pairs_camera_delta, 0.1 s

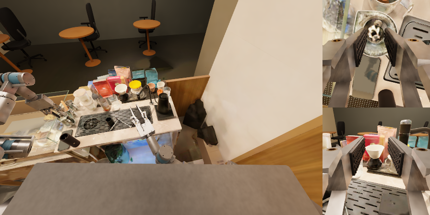R -174 2 702, -49 -68 54, 87 -38 31, 34. L -732 59 800, -7 52 85, 89 -36 29, 26. Base. Camera 781, 0 -62 -78

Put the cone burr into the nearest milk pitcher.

R: position x=+0 y=+0 z=+0 rotation rx=-0.1 ry=+0.1 rz=+0.0 grip=+1 | L: position x=-1 y=+4 z=+7 grip=-8 | base forward=+0 left=+0 turn_left=+0.0
